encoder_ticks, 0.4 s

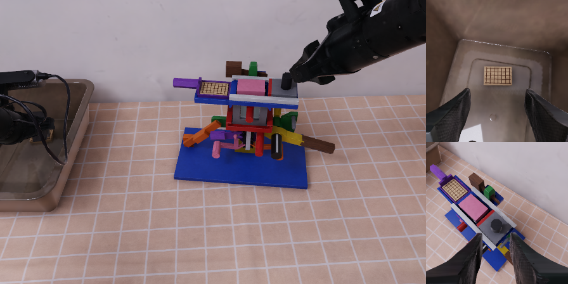R joints 18 97 -86 19 43 -29, 435 -110 245, 54 40 -74, 61 -79 1, 28. L joints 13 118 -74 -20 14 21, 504 390 60, 61 8 -79, 13 -99 0, 61. Camera 14 18 543, 68 2 -73, -1 -100 -3
2255,3146,1071,2260,2541,1716,28,2194,3388,1208,1824,2207,2290,61

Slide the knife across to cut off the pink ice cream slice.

2263,3191,1060,2264,2515,1713,28,2194,3388,1208,1824,2207,2290,60
